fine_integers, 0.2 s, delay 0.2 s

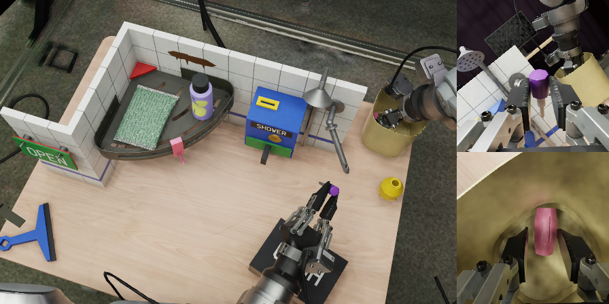R 700 -79 32, 23 25 -94, 73 -69 -1, 31. L 429 5 195, 97 -21 12, -10 -82 -57, 18. Camera 83 78 994, 41 14 -90, 32 -95 0
70042,-7872,3181,-27190,-11669,-4782,3149,42851,538,19535,-17547,7575,-21069,1786

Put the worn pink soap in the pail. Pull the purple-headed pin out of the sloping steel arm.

70517,-8301,3731,-27236,-11635,-4832,3266,42851,527,19551,-17566,7574,-21065,0
